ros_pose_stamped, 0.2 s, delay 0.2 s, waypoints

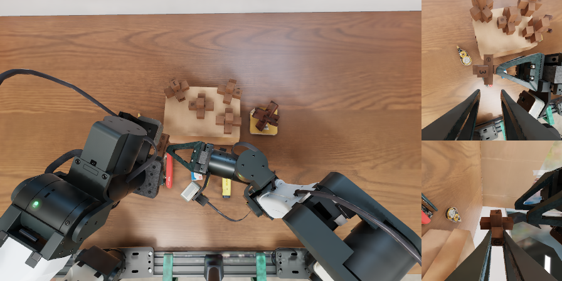R 260 94 162, 28 96 0, -10 3 99, 17. L 227 129 204, 37 -19 -91, -27 -96 9, 35. Camera 145 4 705, 25 1 -97, 0 -100 -1
right_pose: {position: {x: 0.2602, y: 0.0936, z: 0.1623}, orientation: {x: 0.062, y: 0.704, z: 0.695, w: 0.134}}
right_gripper: {position: 0.0175}
left_pose: {position: {x: 0.2271, y: 0.1286, z: 0.2044}, orientation: {x: 0.969, y: -0.126, z: 0.199, w: 0.072}}
left_gripper: {position: 0.0350}

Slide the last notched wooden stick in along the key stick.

right_pose: {position: {x: 0.2595, y: 0.0938, z: 0.1615}, orientation: {x: 0.061, y: 0.706, z: 0.693, w: 0.132}}
right_gripper: {position: 0.0000}
left_pose: {position: {x: 0.2492, y: 0.1325, z: 0.2324}, orientation: {x: 0.974, y: -0.126, z: 0.185, w: 0.026}}
left_gripper: {position: 0.0360}
